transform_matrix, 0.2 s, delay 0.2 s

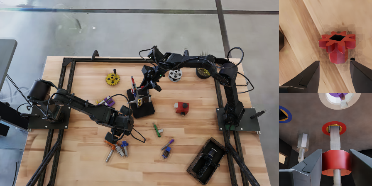R 150 6 87, -46 68 -57, 88 29 -38, 26. L -48 99 34, 9 -30 -95, -86 46 -23, 29. Camera -300 14 1030, 41 1 -91, 1 -100 0
right matrix: 0.095 0.880 -0.465 0.150 0.675 0.286 0.680 0.006 0.731 -0.379 -0.567 0.087; gripper: 0.026
left matrix: -0.508 -0.857 0.088 -0.048 -0.833 0.462 -0.304 0.099 0.220 -0.227 -0.949 0.034; gripper: 0.029

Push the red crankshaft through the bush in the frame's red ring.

right matrix: 0.196 0.816 -0.545 0.149 0.705 0.269 0.656 0.009 0.682 -0.512 -0.522 0.087; gripper: 0.000
left matrix: -0.486 -0.874 0.012 -0.042 -0.818 0.450 -0.358 0.117 0.307 -0.184 -0.934 0.043
